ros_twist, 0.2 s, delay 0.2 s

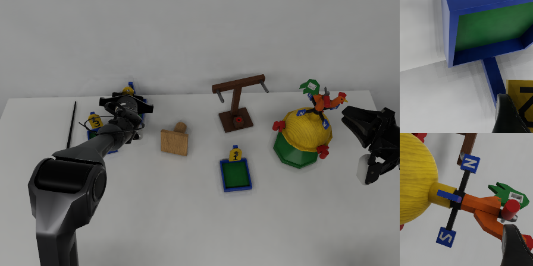R 357 -258 265, 81 53 -24, 6 34 94, 22. L 582 259 68, 83 16 -54, 1 96 29, 32. Camera 18 67 782, 52 -2 -86, -4 -100 0

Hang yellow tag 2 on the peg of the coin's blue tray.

right_twist: {linear: {x: 0.000, y: 0.000, z: 0.000}, angular: {x: 0.00, y: 0.00, z: 0.00}}
right_gripper: {position: 0.022}
left_twist: {linear: {x: 0.000, y: -0.001, z: -0.003}, angular: {x: 0.00, y: 0.00, z: 0.00}}
left_gripper: {position: 0.028}
